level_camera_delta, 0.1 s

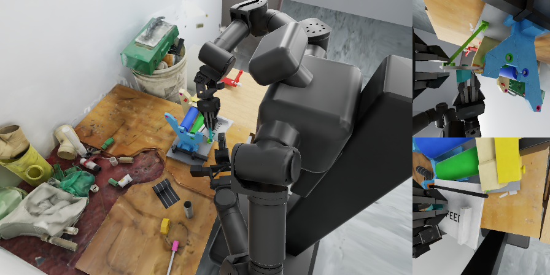R 18 850 657, 11 87 -48, 89 -30 -35, 11. L 63 861 605, 0 4 100, -19 -98 4, 20. Camera 1028, 0 82 58, 100 0 0

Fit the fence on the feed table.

R503498493498499499489 L500500499500500500480
